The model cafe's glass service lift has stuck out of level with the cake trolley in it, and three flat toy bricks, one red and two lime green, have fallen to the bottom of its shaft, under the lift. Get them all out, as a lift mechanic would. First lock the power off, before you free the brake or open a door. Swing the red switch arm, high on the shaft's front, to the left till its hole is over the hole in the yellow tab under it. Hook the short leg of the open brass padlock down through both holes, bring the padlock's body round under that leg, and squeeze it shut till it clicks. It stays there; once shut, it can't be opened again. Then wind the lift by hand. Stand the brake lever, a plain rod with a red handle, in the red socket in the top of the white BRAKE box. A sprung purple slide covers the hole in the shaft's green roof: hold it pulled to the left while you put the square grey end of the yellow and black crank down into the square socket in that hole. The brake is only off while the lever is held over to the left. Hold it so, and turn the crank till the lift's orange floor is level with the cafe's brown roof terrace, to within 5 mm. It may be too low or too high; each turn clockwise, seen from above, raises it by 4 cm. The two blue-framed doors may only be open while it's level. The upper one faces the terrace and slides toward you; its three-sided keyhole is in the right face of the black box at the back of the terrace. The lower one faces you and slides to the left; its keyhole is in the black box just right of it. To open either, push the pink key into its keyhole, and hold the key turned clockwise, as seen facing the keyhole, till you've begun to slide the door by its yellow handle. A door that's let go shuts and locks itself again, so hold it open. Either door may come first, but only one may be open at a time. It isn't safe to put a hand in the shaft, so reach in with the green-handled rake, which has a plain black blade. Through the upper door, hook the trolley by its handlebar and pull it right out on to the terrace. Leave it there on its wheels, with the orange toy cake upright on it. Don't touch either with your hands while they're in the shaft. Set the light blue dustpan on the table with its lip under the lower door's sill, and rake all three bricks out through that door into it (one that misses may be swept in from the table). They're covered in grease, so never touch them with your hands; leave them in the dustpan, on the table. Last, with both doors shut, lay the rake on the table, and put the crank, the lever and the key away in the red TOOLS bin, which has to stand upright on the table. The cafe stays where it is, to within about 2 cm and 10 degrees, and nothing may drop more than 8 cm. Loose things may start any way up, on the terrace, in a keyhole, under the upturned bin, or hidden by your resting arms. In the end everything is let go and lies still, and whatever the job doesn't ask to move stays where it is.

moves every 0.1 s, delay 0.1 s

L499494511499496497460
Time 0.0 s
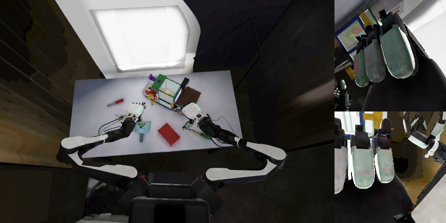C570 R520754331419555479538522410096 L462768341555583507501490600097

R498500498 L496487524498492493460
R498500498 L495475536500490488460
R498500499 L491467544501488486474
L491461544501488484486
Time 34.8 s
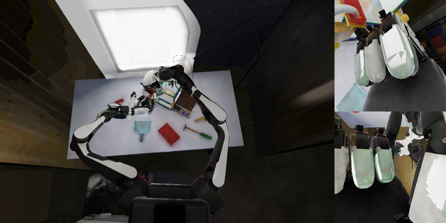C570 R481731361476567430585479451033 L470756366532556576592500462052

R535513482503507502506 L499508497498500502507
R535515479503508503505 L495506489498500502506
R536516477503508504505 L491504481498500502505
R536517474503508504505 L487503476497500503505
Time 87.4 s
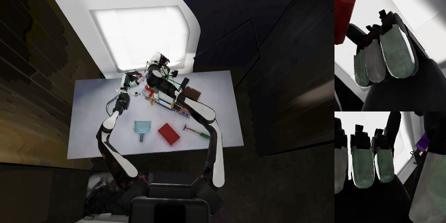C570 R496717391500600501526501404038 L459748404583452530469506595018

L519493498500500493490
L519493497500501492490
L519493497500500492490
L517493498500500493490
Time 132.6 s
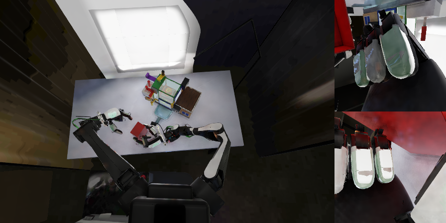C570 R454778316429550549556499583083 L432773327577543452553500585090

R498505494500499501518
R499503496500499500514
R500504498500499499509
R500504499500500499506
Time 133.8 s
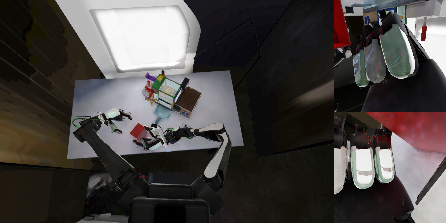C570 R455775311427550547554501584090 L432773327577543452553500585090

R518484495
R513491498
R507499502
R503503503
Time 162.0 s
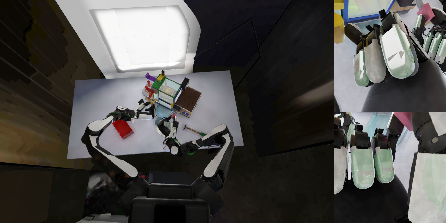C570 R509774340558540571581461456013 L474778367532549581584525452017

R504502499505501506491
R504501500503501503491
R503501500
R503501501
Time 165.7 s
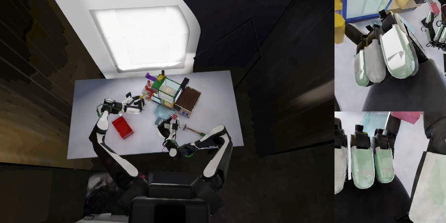C570 R510774337565535567574452453037 L455778378537549579582522447017

R485496490497496498505 L488500507502496503490
R484496489496496497505 L488500507502496503490
R484496491497496499505 L488500507501496503490
R486497493499496501505 L488500507501496503490
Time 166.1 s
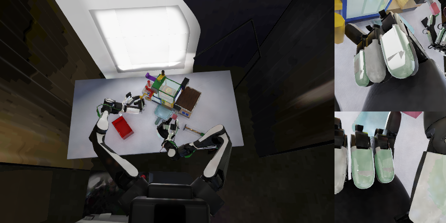C570 R509773335567534566571446455037 L455778378537549579582522448017

R487497494500496502505 L488500507502496503490
R489499495499496502500 L488500507502496503490
R489499495499496501500 L488500507501496503490
R490499495499496501500 L488500507501496503490
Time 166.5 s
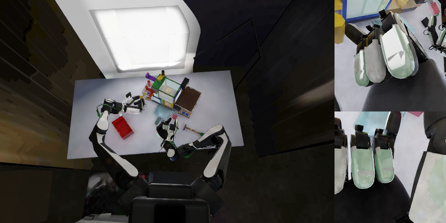C570 R508773334567534566571446455037 L455778378537549579582522448017

R490499496499496502500 L488500507502496503490
R490499496499496502500 L488500507501496503490
R490499496499496501500 L488500507501496503490
R490499495499496501500 L488500507502496503490
R490499495499496502500 L488500507502496503490
R490498496500496502500 L488500507501496503490
R490499496500496501500 L488500507501496503490
R490499496499497501500 L488500507502496503490
R491499496499497502500 L488501507501496503490
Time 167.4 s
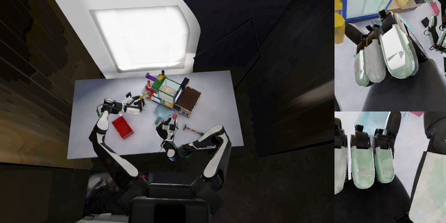C570 R508773334567534566572446456037 L455778378537549579582522448017

R490499496499496502500 L488500507501496503490
R490499496499496501500 L488500507502496503490
R491499496500496501500 L488500507502496503490
R489500492498493501500 L485500508501496503490
R487502488495491501500 L483500510501496503490
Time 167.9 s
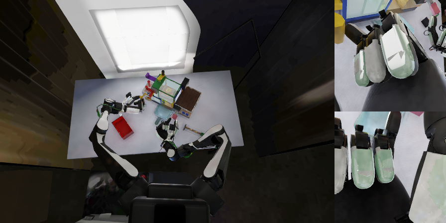C570 R508773334566534567572446456037 L455778378537549579582522448017

R493504490491486501500 L481500511502496503490
R499505494488482500500 L481500511502496503490
R507503497488481499500 L484500509501496503490
R514500500488482499500 L486500508501496503490
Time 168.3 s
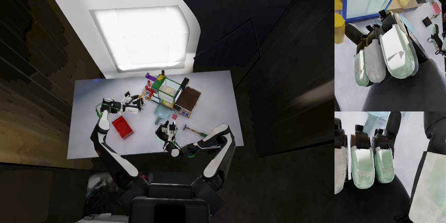C570 R505775331553544572579443477037 L453778379537549579582522448017

R516498501489483500500 L487500508502496503490
R517497502491484500500 L488500507502496503490
R519496504493484501500 L488500507501496503490
R520497504492486501500 L489500507501496503490
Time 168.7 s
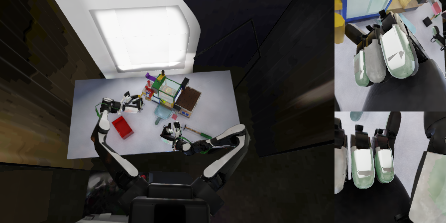C570 R509777330537556574581442504037 L452778380537549579582522448017

R522497503492486501500 L489500507502496503490
R523496502493487502500 L488501506501496503490
R524496500494486502500 L488501507501496503490
R528498498494486501500 L489500507502496503490
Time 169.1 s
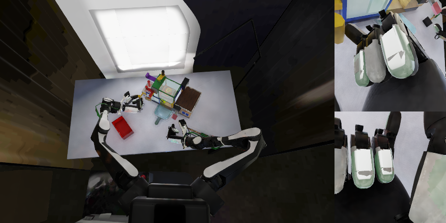C570 R516777329521566572580446526037 L452778380537549579582522448017

R531498496493487502500 L489500507502496503490
R533499494492489503500 L489500507501496503490
R534500492493486502500 L488500507501496503490
R535503489492486503500 L488500507501496503490
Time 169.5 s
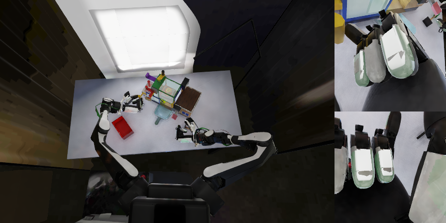C570 R526777328506573568576452544037 L452778380537549579582522448017

R537505487491486504500 L488501506501496503490
R537509485489486504500 L488501506501496503490
R538510483489485504500 L488500507501496503490
R536511481490485505500 L489500507502496503490
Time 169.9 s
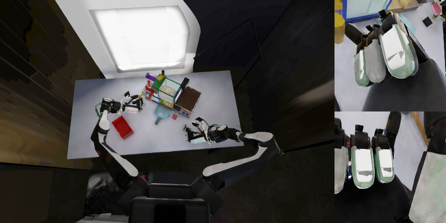C570 R539778324490579560569462561037 L452778380537549579582522448017

R525509484492489503500 L489500507502496503490
R523509481491489503500 L488500507501496503490
R524506477490485505500 L488500507501496503490
R523507478490487504500 L488500507501496503490
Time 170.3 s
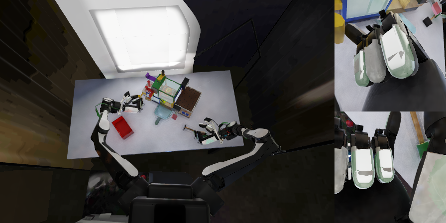C570 R551780321478583551561470574037 L452778380537549579582522448017

R522508479491488503500 L488501506501496503490
R518506478491489504500 L488501506501496503490
R516505478491490503500 L489501507501496503490
R513504481493491503500 L489500507502496503490
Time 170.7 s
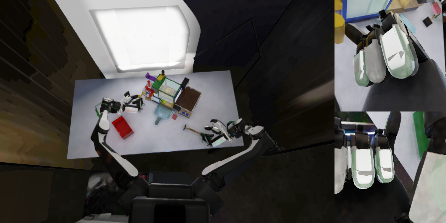C570 R561781316470586541551478583037 L452778380537549579582522448017

R507503484494493503500 L489500507502496503490
R504505486494495503500 L489500507501496503490
R502506487495496503500 L488500507501496503490
R501506487495496503500 L488501506501496503490
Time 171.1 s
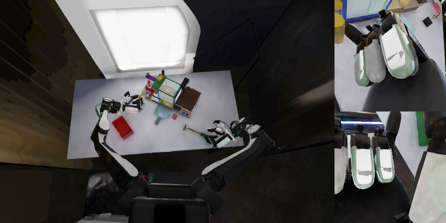C570 R566783313467588536546482587037 L452778380537549579582522448017

R500506487495496503500 L488501506501496503490
R499505487495496503500 L488500507501496503490
R499505487495496503500 L489500507502496503490
R499504488496496503500 L489500507502496503490
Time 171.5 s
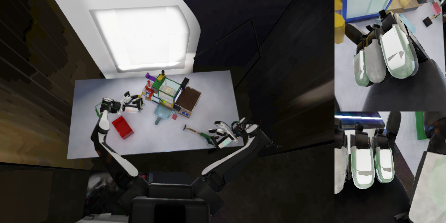C570 R568785311466588532544484589037 L452778380537549579582522448017

R497503490497497503500 L489500507501496503490
R495501491497498502500 L488500507501496503490
R494500491497498502500 L488501506501496503490
R494498491497498503500 L488501506501496503490
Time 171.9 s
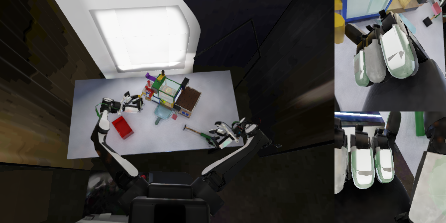C570 R569786311465588531542485589037 L452778380537549579582522448017

R494498492497498503500 L488500507502496503490
R494498492498498503500 L489500507502496503490
R494499492498498503500 L489500507501496503490
R494499492497498503500 L488500507501496503490
R494498492497498503500 L488501507501496503490
R494499492498498503500 L488501506501496503490
R494499492498498503500 L488500507501496503490
R494499492497499502500 L489500507502496503490
R494498492497499503500 L489500507501496503490
R495503492498498503496 L486501508501496503490
R495509491497498503500 L484501509501496503490
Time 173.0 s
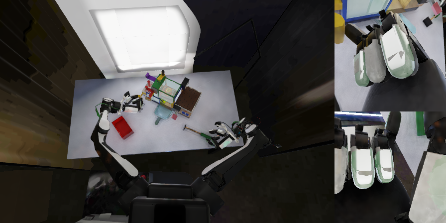C570 R569786310465589531542486590037 L452778380537549579582522448017

R494513490497498503500 L485501508501496503490
R493515490497498503500 L487500507501496503490
R493513490496498503500 L488500507501496503490
R493510490497498503500 L488500507502496503490
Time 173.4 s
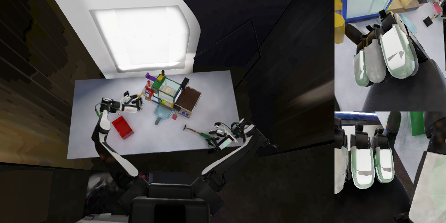C570 R570790310465589530542486590037 L451778380537549579582523448017

R493508491497498503500 L488501507501496503490
R494506491497498503500 L489500507501496503490
R494503491497498503464 L489500507502496503490
R494501491497498503464 L489501506501496503490
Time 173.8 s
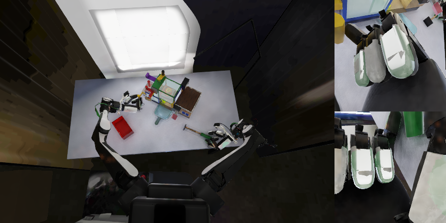C570 R570793310465589530541486590030 L451778380537549579582523448017

R494500491497499503480 L489501506501496503490
R494499492498499502486 L489500507502496503490
R494499491497498502486 L489500507501496503490
R494499491497498503486 L489500507501496503490
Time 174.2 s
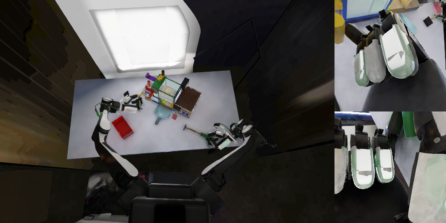C570 R570794310465589530542486590019 L451778380537549579582523448017

R494493492498498503490 L489501506501496503490
R494488492498498503490 L488501506501496503490
R494486492498498503490 L488501506501496503490
R495488493498498503490 L489500507502496503490
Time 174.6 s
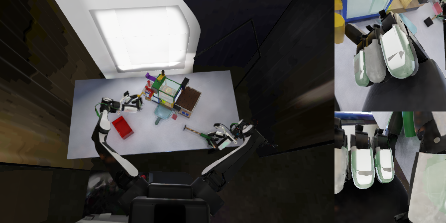C570 R570793309465589529541486590019 L451778380537549579582523448017

R495489494498499503490 L489500507502496503490
R494489493498499503490 L489500507501496503490
R494488493498498503490 L489500507501496503490
R494487494498498503490 L489501507501496503490
